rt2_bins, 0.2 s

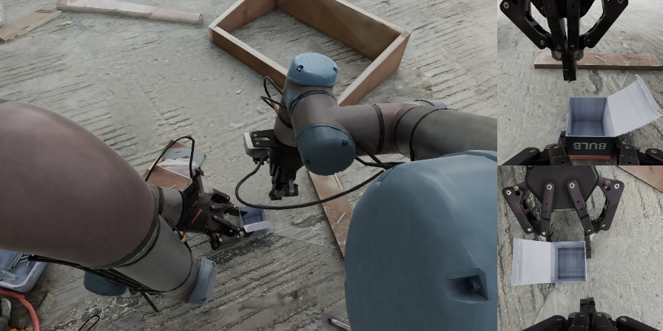R 526 -54 67, -7 14 -99, 99 13 -5, 2. L 489 17 19, 14 -78 -61, -99 -17 0, 47. Camera 59 38 759, 62 -4 -78, -7 -100 0

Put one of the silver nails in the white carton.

0 124 133 129 130 129 131 254 128 128 128 128 128 128 118
